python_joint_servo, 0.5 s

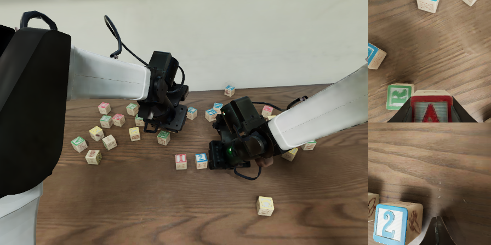R joints 23 108 51 2 -7 21, 383 -65 17, 46 34 -82, 16 -94 -29, 0. L joints -24 118 86 -25 2 1, 469 39 82, 47 -24 -85, -44 -90 1, 29. Camera -1 43 491, 76 -5 -65, -8 -100 -1
right.servo_j([0.397, 1.890, 0.894, 0.026, -0.130, 0.361])
right.gripper.move(0.000)
left.servo_j([-0.414, 2.062, 1.495, -0.442, 0.038, 0.025])
left.gripper.move(0.029)

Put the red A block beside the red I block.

right.servo_j([0.377, 1.886, 0.895, 0.028, -0.182, 0.336])
left.servo_j([-0.473, 1.866, 1.205, -0.360, -0.164, -0.269])
left.gripper.move(0.016)
